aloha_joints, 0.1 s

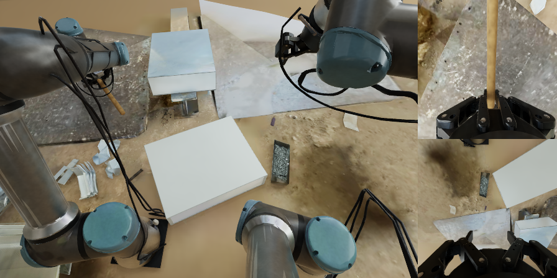R joints 75 -126 111 -104 -84 -12, 373 -191 433, 49 -2 -87, 2 100 -1, 87. L joints 104 -63 94 -135 -85 -28, 635 577 114, 21 15 -97, -68 73 -4, 22. Camera -111 -8 766, 58 7 -81, 8 -100 -3
[1.811, -1.094, 1.638, -2.362, -1.480, -0.496, 0.25, 1.314, -2.196, 1.938, -1.810, -1.471, -0.211, 1.00]

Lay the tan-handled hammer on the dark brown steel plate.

[1.817, -1.071, 1.665, -2.411, -1.478, -0.505, 0.00, 1.314, -2.196, 1.938, -1.810, -1.471, -0.211, 1.00]
